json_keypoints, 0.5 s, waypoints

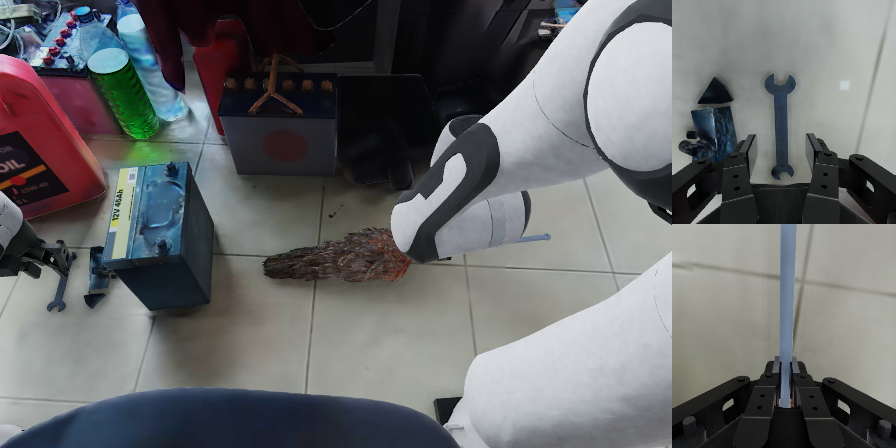R 330 -351 54, 0 0 -100, -100 0 0, 7. L 334 377 59, 0 0 -100, 0 100 0, 43. Camera -74 -137 812, 53 -4 -85, -7 -100 0
{"right": {"points": [330.1, -351.4, 173.5, 343.5, -351.1, 53.5, 316.2, -351.1, 53.5]}, "left": {"points": [333.9, 376.3, 179.1, 334.4, 408.4, 59.2, 334.2, 345.2, 58.9]}}

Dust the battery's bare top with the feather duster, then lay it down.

{"right": {"points": [331.3, -351.9, 174.1, 363.9, -351.7, 54.1, 298.8, -351.5, 54.1]}, "left": {"points": [334.4, 377.4, 160.3, 335.2, 409.4, 40.4, 334.5, 346.2, 40.2]}}
